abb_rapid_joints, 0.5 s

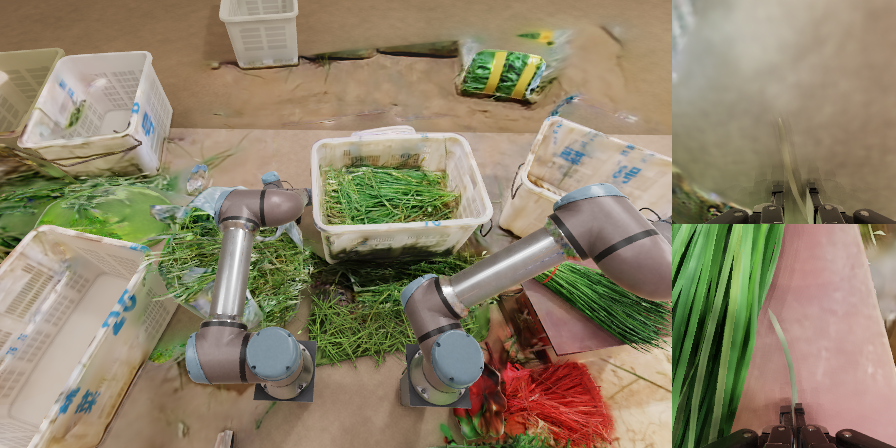R joints 19 -39 75 -125 -90 22, 364 -874 337, 0 0 -100, 100 -5 0, 3. L joints 92 -3 51 -117 -105 147, 680 297 15, -35 -28 -89, 63 -78 0, 19. Camera -174 49 1438, 54 3 -84, 3 -100 -1
T_ROB_R: MoveAbsJ [18.5,-39.5,75.1,-125.2,-89.6,22.1], vmax, fine, tool0;
T_ROB_R: g_MoveTo 3.5;
T_ROB_L: MoveAbsJ [92.0,-2.9,51.1,-116.9,-105.3,146.7], vmax, fine, tool0;
T_ROB_L: g_MoveTo 19.4;

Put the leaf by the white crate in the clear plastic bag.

T_ROB_R: g_MoveTo 3.0;
T_ROB_L: MoveAbsJ [92.0,-2.9,51.2,-116.9,-105.3,146.7], vmax, fine, tool0;
T_ROB_L: g_MoveTo 2.7;
